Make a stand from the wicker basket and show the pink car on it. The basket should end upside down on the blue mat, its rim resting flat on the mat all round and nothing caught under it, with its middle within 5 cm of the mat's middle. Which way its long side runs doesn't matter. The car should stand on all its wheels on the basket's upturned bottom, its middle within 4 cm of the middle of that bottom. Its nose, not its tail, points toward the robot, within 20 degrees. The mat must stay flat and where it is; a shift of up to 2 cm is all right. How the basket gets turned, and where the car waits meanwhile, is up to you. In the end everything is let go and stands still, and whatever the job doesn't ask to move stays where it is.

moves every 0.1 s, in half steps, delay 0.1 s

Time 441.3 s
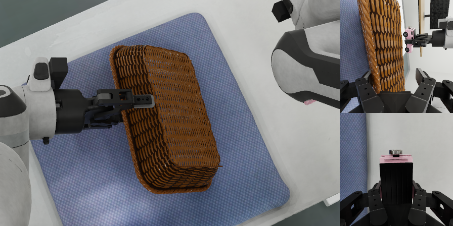C570 R560733360501600499590500543047e586604266 L489719336589542517542409503078e464611244

R423472467 L469552474484498530507
R419472466 L467560473486498527500
R423474467 L465564474487498525500
R421476466 L467574475486498520500
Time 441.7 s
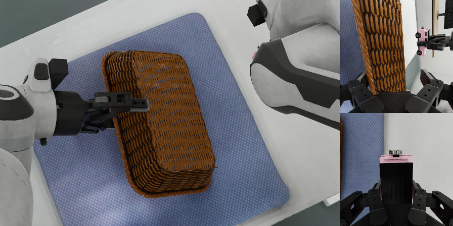C570 R548729355501600500590499543047e586604262 L485724334584552517552414505085e464610242

R418476468 L466582477487498517500
R423478472 L469584480489498513500
R419480472 L465590480491500514500
R416482473 L459590483491500512500
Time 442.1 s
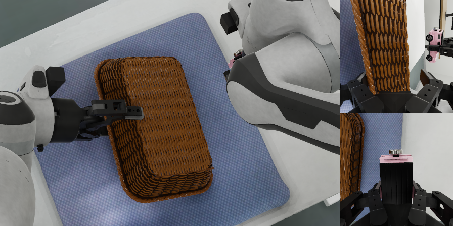C570 R536726350500600500590500543047e586604260 L482731332582555516555417508085e465611245

R418484478 L461582485494500511500
R415486477 L449568488494500511500
R412490478 L440554490495498513500
R416494480 L439542492495498513500
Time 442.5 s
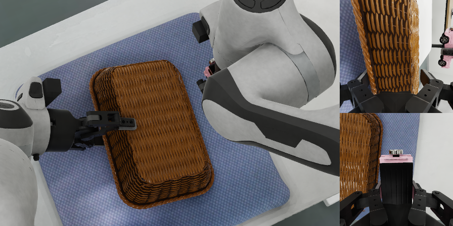C570 R524723345500600501590500543047e585604260 L477738331580558515557418509085e464613248

R411498480 L428522486494500515500
R407500480 L420508481493502514500
R410502484 L419498476493502514500
R416502486 L419484472491502512500
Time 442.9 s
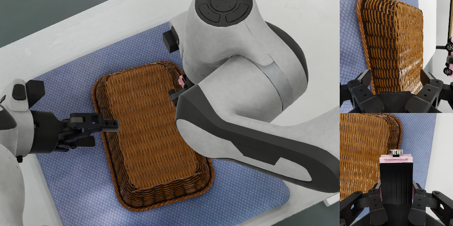C570 R512722340500600501590500543047e583603261 L468738330577561516561421509085e462613248

R426504492 L424476468491502507500
R437504496 L433474469490500505500
R448506498 L443478470490500503500
R455506500 L455486473489500502500
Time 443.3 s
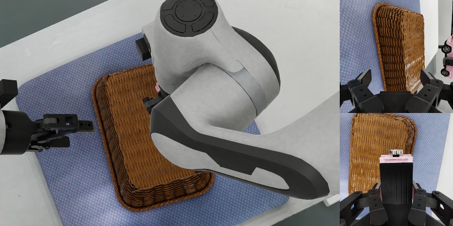C570 R504721337500600501590500543047e580603263 L458733328576562517562422507085e460612245

R461506501 L465492474488500504500
R467506503 L470496476488500504500
R470506502 L474500478488500504500
R471506502 L476500478487500501500
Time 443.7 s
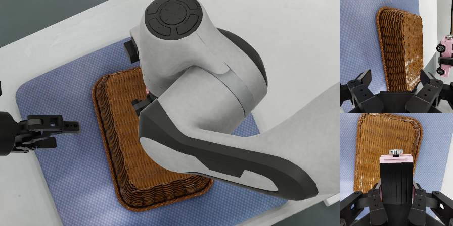C570 R500721336500600501590500543047e578603264 L454730327576563517562422507085e458611243

R473506503 L476500478487500501500
R473506503 L474502478487500501500
R473506503 L474502478488500504500
R477506504 L480504480488500504500
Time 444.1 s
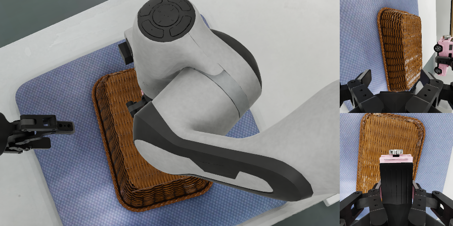C570 R498721335500600501590500543047e577603264 L451729326576562517562422507085e458611243

R481506506 L485506482488500504500
R483506506 L490508481489500502500
R485506507 L492510482489500502500
R487506506 L492512482489500502500
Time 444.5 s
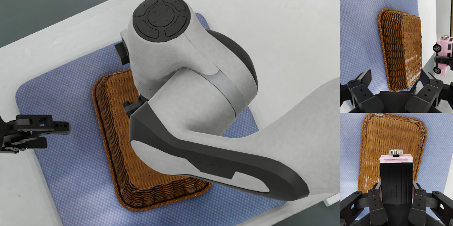C570 R497721335500600501590500543047e576604265 L450728326576563516562422507085e457611242

R492506505 L492512486489500502500
R497504503 L495510492493500502500
L497508497
L498506499
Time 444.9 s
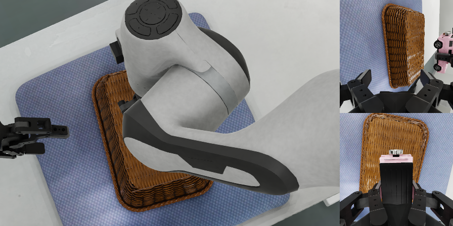C570 R495722336501600500591499542047e574604267 L450729324576564514563423511085e457611242

R503496499 L500506500
R503496499 L500504500
R503496499
R504498500
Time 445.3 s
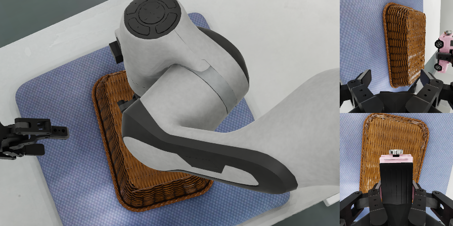C570 R495722336501600500591499542047e574604267 L449729324576564513563423511085e457611243

R504498500
R503498499
R503498499
R503498499
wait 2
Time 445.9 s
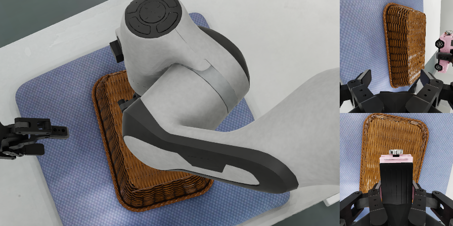C570 R496722336501600500591499542047e574604267 L449729324576564513563423511085e457611243

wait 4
R492514497
R484526498
R473548498
R464568504
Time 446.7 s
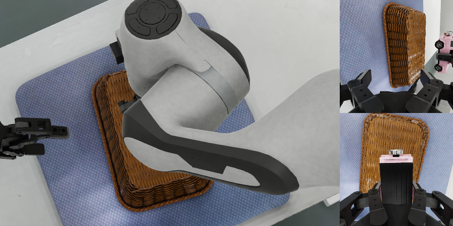C570 R495723335501600499590499543047e573604268 L450729324576564513563423511085e457611243

R466576506
R469576508
R476562508
R479546509
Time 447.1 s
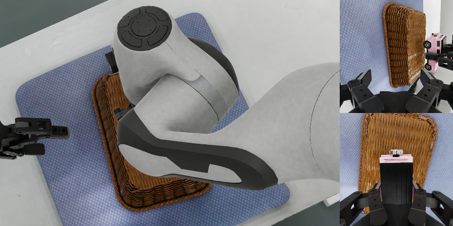C570 R493732335502600498590499543047e569605272 L450729324576564513563423511085e457611243

R482530508
R482518508
R483512506505500504525
R483510506505500504525
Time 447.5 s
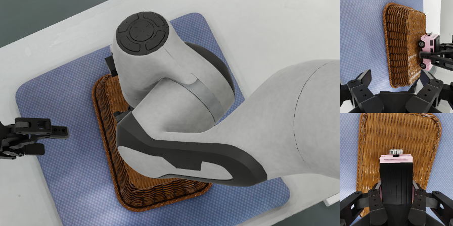C570 R493734335502600498590499543047e567605273 L449729324576564513563423511085e457611243

R485510507505500504525
R485512505503500503519
R490512503501500503511
R495514502
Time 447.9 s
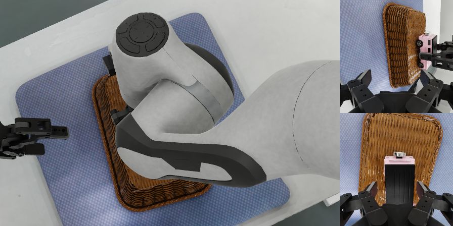C570 R491734336500600500590500543072e566605274 L449729324576564513563423511085e457611243

R499510504
R501506503
R501502503
hold
